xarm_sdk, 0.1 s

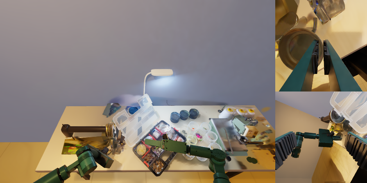R 335 -52 272, 24 96 -16, 33 -24 -91, 80. L 334 201 46, 22 -12 -97, -50 -87 0, 8. Base. Camera 58 -1 902, 71 1 -71, 1 -100 -1
right.set_servo_cartesian([335.4, -52.0, 272.4, -100.2, -22.0, -10.4])
right.set_gripper_position(848)
left.set_servo_cartesian([333.8, 201.2, 45.8, -179.7, -14.8, -30.0])
left.set_gripper_position(90)
base.move(0.0, 0.0, 0.0)

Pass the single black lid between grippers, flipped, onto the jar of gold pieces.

right.set_servo_cartesian([335.7, -51.9, 272.6, -100.1, -22.1, -10.4])
right.set_gripper_position(847)
left.set_servo_cartesian([329.0, 199.4, 56.9, -179.9, -14.9, -30.0])
left.set_gripper_position(55)
